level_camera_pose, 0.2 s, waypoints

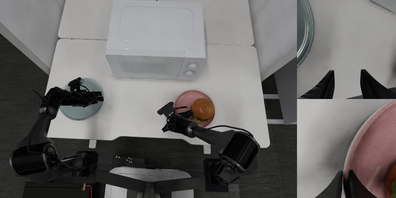R 141 940 202, 19 95 25, 81 -30 50, 6. L -240 853 278, 48 85 22, 85 -52 13, 33. Camera 1000, -1 95 31, 100 1 0
R535735301519595525581470550006 L440713320548585522585448513033

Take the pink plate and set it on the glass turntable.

R528729300512594531564468570000 L456707323540590519591459497032
